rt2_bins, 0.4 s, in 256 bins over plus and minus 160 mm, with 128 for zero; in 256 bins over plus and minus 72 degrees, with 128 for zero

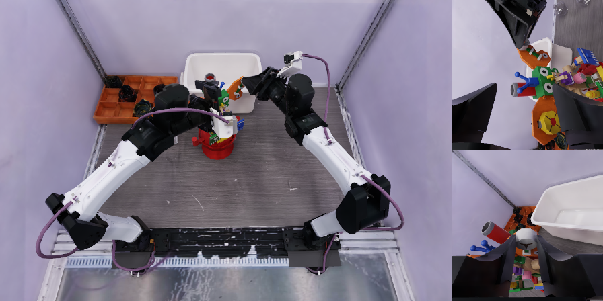R 424 -75 376, 85 53 1, 43 -69 -59, 32. L 322 26 404, 63 -74 -25, -44 -6 -90, 85. Camera -171 7 968, 49 -1 -87, -1 -100 0

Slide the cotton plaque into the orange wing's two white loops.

0 127 130 124 128 128 128 207 128 128 128 128 128 128 1
